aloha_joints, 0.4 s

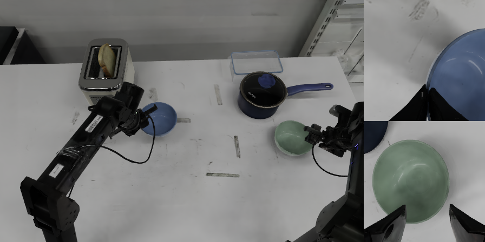R joints -31 98 90 -65 -17 -5, 349 -448 109, 36 13 -92, -35 -90 -26, 45. L joints -25 113 107 -62 -2 -52, 425 116 110, 34 -11 -93, 43 -86 26, 4. Camera -7 -22 870, 51 0 -86, -2 -100 -1
[-0.436, 1.966, 1.863, -1.087, -0.037, -0.908, 0.04, -0.534, 1.716, 1.569, -1.131, -0.301, -0.081, 0.51]

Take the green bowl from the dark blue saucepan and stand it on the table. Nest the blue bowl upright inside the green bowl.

[-0.435, 1.966, 1.863, -1.087, -0.037, -0.908, 0.00, -0.607, 1.971, 1.876, -1.299, -0.330, -0.263, 0.52]
